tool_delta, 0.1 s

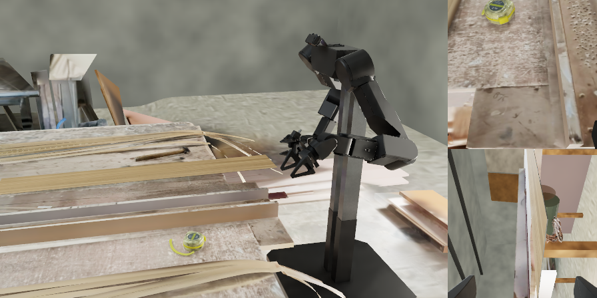R 297 778 2149, -89 0 -46, 0 100 0, 62. L 224 600 1423, -80 54 -25, -21 14 97, 99. Base. Camera 803, 0 34 94, 100 0 0

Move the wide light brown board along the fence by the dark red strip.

R500500500500500500499 L500500500500500500500 B509505497
